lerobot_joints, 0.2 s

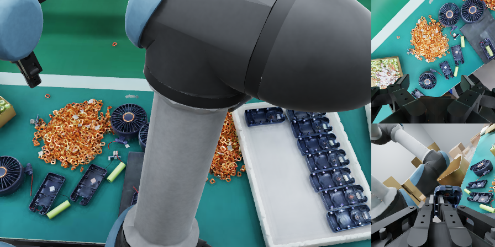R joints -208 -70 112 -47 -67 -138, 303 -75 183, -63 77 -9, 63 44 -64, 6. L joints -201 -116 115 -89 -90 21, 333 194 302, -1 0 -100, -67 -75 1, 85. Camera -114 -116 838, 54 3 -84, 5 -100 0
{"right_j1.pos": -207.6, "right_j2.pos": -69.9, "right_j3.pos": 111.9, "right_j4.pos": -47.5, "right_j5.pos": -66.6, "right_j6.pos": -137.9, "right_grip.pos": 8, "left_j1.pos": -201.0, "left_j2.pos": -115.6, "left_j3.pos": 115.4, "left_j4.pos": -89.1, "left_j5.pos": -90.3, "left_j6.pos": 20.9, "left_grip.pos": 100}

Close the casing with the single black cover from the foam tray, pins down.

{"right_j1.pos": -205.9, "right_j2.pos": -68.9, "right_j3.pos": 111.3, "right_j4.pos": -45.5, "right_j5.pos": -65.5, "right_j6.pos": -143.2, "right_grip.pos": 0, "left_j1.pos": -201.0, "left_j2.pos": -115.6, "left_j3.pos": 115.4, "left_j4.pos": -89.1, "left_j5.pos": -90.3, "left_j6.pos": 20.9, "left_grip.pos": 100}
